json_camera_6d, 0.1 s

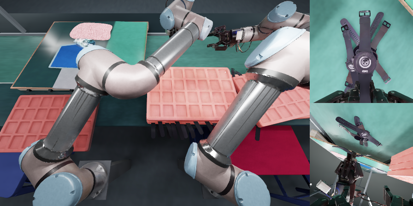R 321 -378 669, -98 4 20, 3 100 -7, 62. L 130 -415 781, -3 21 98, -59 -79 15, 18. Camera 649, 0 -40 -91
{"right": {"position": [0.321, -0.378, 0.669], "rotation": [0.199, 0.064, 0.978, 0.031, 0.997, -0.071], "gripper": 0.062}, "left": {"position": [0.130, -0.415, 0.781], "rotation": [-0.804, 0.575, -0.154, -0.594, -0.790, 0.151], "gripper": 0.018}}

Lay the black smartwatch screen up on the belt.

{"right": {"position": [0.321, -0.379, 0.668], "rotation": [0.158, 0.042, 0.987, 0.023, 0.999, -0.046], "gripper": 0.062}, "left": {"position": [0.131, -0.418, 0.771], "rotation": [-0.805, 0.575, -0.148, -0.593, -0.791, 0.149], "gripper": 0.000}}
